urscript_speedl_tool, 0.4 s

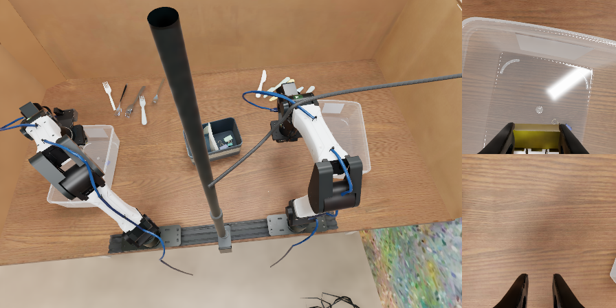R 164 801 474, -1 99 16, 100 0 10, 19. L -571 832 496, -5 92 39, 98 -2 18, 32. Camera 965, -2 89 46, 100 2 0

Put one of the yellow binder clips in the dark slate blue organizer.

speedl(in_tool([0.000, 0.000, 0.000, 0.00, 0.00, 0.00]), a=5) # right
rq_move(202) # right
speedl(in_tool([-0.026, 0.122, -0.051, 0.05, -0.04, -0.01]), a=5) # left
rq_move(180) # left
